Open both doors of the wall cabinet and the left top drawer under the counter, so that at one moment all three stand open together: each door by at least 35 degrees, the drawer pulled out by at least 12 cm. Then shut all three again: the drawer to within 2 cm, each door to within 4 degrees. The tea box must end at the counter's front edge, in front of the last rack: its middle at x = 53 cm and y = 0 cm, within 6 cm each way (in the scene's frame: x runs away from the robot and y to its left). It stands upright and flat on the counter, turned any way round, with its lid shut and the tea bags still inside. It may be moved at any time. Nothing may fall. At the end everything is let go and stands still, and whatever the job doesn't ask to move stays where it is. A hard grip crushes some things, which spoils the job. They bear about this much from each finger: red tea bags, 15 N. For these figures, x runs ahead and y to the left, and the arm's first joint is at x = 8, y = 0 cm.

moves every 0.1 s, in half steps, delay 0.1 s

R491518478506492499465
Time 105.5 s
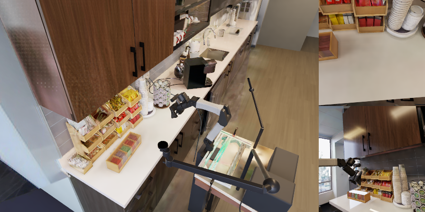C536 R533769575438567540555500584073

R481534456512484498465
R476552436517478498477
R478570432519478493500
R480574440522480491508
R479568448525482492500
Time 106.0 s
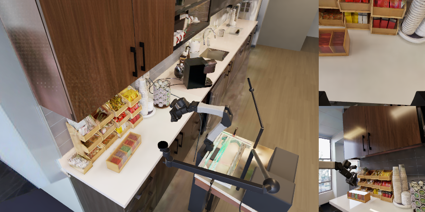C536 R528774563431563536543496590039

R478564449527482495500
R479562450528482497500
R479562452528484497500
R479562450528484497500
R479562450528482497500
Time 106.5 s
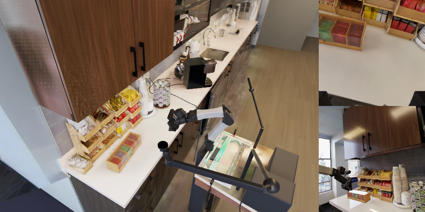C536 R523785549427560532528483595038

R477566451527482495500
R479576450528482492500
R479580448528482490500
R482578448529482491500
R480576449528482492500
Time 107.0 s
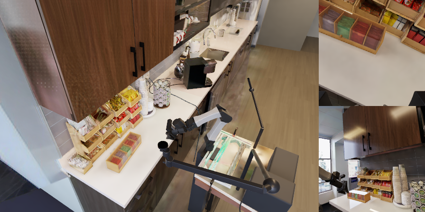C536 R517794536422556528513471595038

R480574449529482494500
R482574448529482494500
R484574448529480494500
R486574447529480494500
R485572449529480496500
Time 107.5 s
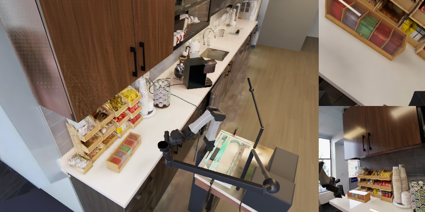C536 R511805522419553523499459591038

R487572448529480496500
R487572448531478495500
R487570450529480496500
R484566448529478496500
R478560441529478499500
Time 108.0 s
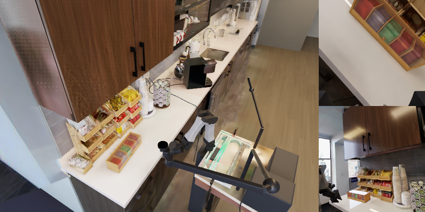C536 R507818509417553518484447583038

R470550439527478500500
R468548435526476502500
R470552439528476501500
R474556441528476501500
R477562442530476498500
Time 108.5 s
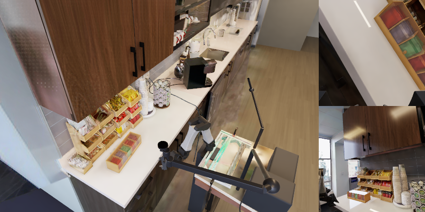C536 R501828496415551511471437572038

R478564444530474498500
R476564445530474498500
R478570449529476499500
R479576448528476497500
R480576449527478495500
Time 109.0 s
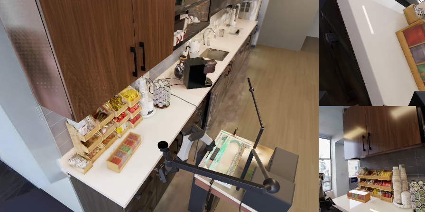C536 R495839483413550505462428558038

R481580451527476495500
R482584453527474495500
R487586457526474493500
R499572471521480493500
R502564474519480493500
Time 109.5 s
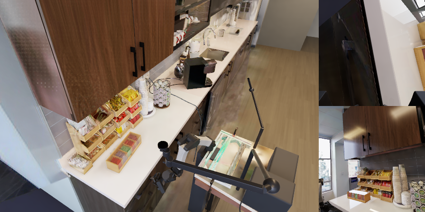C536 R488850474413549500456422544038

R501556477517482493500
R500558473517482493500
R504558478517484493500
R511558483516486492500
R514556488514486493500
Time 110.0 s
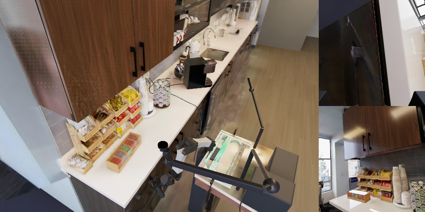C536 R485855469413549497453420536038

R515552490514488493500
R513552491513488491500
R513552491513488491500
R515550490511488492500
R521550496513490491500
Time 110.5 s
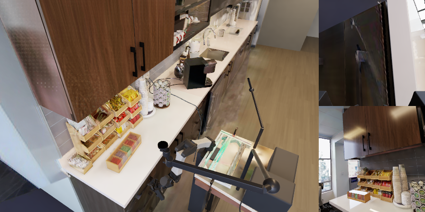C536 R483858467413549495452418533038

R524548499511492492500
R523544501511492492500
R522542500509494491500
R521540501509494491500
R521540501509494491500
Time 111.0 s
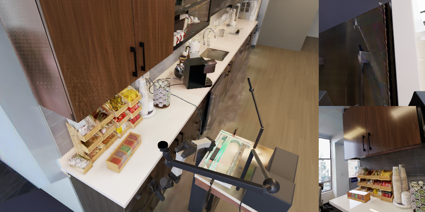C536 R483859466413549495451418531038

R522536502509494491500
R515526503506496495500
R509512504
R505506504
R505504504
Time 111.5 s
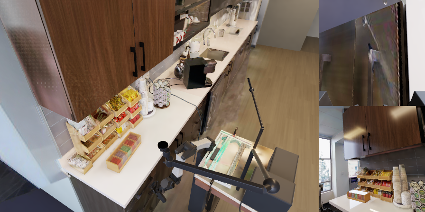C536 R485864466415552494448419527038

R505504504
R503504505
R503504505
R505504504
R505504504
R505504504
R503502505
R502502504
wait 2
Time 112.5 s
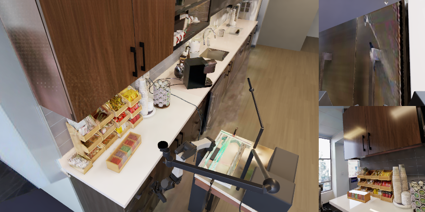C536 R486864467415553494448419526038

hold
R476510497
R455520492
R452518491
R450514490
R449508497
R447510498
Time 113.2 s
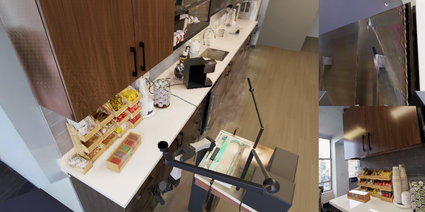C536 R481868464415552493448419527038

R455510501
R468510503
R473508505
R475508504
R471506504
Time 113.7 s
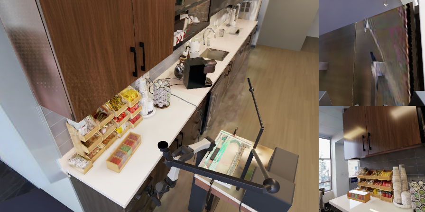C536 R476871463415552493448419527038

R469506505
R469506505
R473504505
R480500506
R485498506
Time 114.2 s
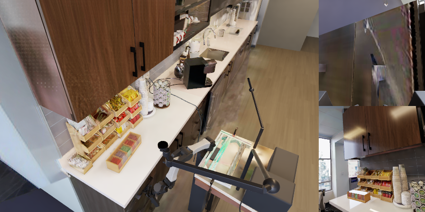C536 R473873463415552493448419527038

R485496506
R485494506
R485494506
R487494505
R492498502
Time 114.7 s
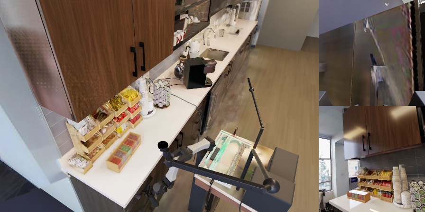C536 R472872463415552493448419526038

R498500501
hold
hold
hold
hold
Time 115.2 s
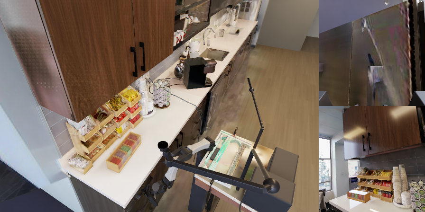C536 R471872464415553493448419526038

R502502499500500500462
R502502499500500500462
R502502499500500500476
R500500500500500500490
R500500500500500500490
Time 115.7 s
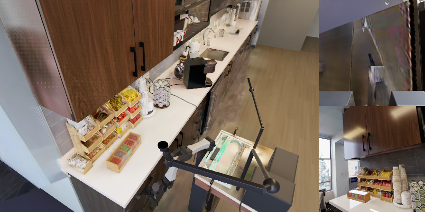C536 R471872464415553493448419526011

R500500500500500500490
R518500491
R535500480
R558500469
R582500459
R600500450
R614500442504502495490
R616500442503502494490
R607500446501500493490
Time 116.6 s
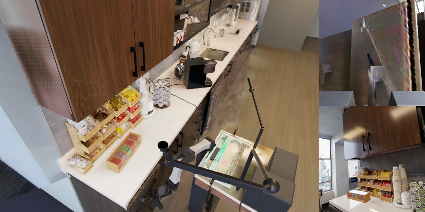C536 R481872458414550494451417527010

R582498462501500493490
R569498468501500493490
R559498474501500493491
R555498476500500491491
R557498475500498491491
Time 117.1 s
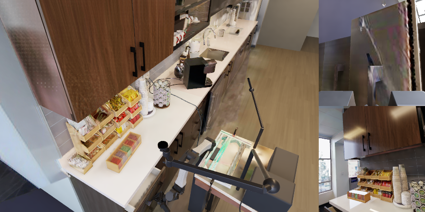C536 R492872452413549496452416526010

R556498473500498491491
R555498476500498491491
R553498477500498491491
R551498478497496490491
R550498479497496490491
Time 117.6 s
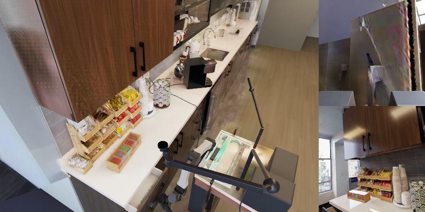C536 R496872449413549496452416526010

R546498480498498492491
R541498483500498491491
R536498486500498491491
R532496488500498491491
R530496489500498491491
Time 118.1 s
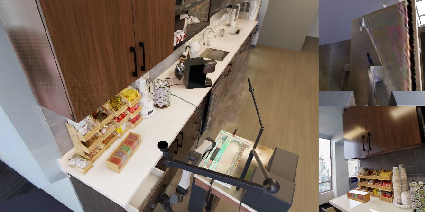C536 R499872448413549496452417526010

R530498489500498491491
R528498490501498493491
R523498492501498493491
R520498494502498495491
R512496498
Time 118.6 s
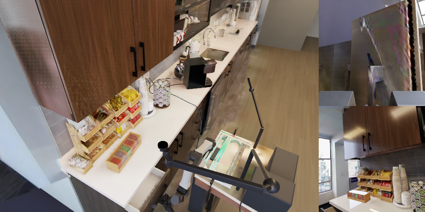C536 R501872446414551495450418527010

R507496501
R504498503
R500496504
R499496507
R498498505
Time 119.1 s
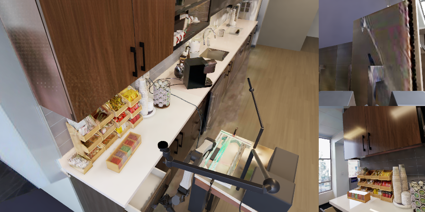C536 R503872445415552494448419528010

R498498505
R497498508504500500527
R497498508504500500527
R498498505503500501524
R486488494495500507500
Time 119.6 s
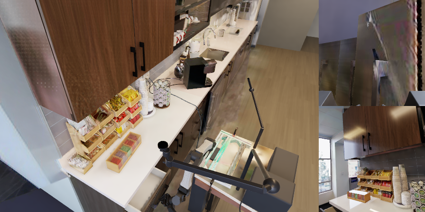C536 R505874448417556496445420523036

R478480484489502510500
R477480483488502511500
R478480484488502511500
R478480484488502511500
R506452490488502511500
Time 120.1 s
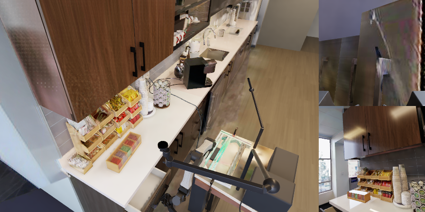C536 R505874448417556496445420522036

R537424497488502511500
R542388507485504515500
R532364501481502519500
R515356503475504522500
R507358514476504524500
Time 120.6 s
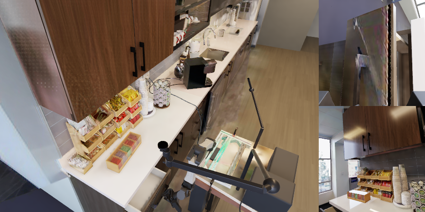C536 R510857448413549492451417526036

R503364532476504524500
R503372546479504525500
R495374564479504525500
R485374575478502527500
R473374591476504531500
